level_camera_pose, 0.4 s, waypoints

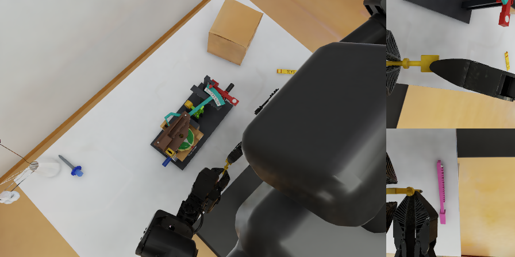R 121 865 79, -50 71 -49, -49 -70 -52, 24. L 99 901 35, 49 70 51, 82 -18 -54, 6. Camera 1049, 0 98 20, 100 0 0
R530716270450571451451430448024 L525725259549570551582482446006

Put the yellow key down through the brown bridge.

R530718269450571451451430448026 L525725259549570551582482446000
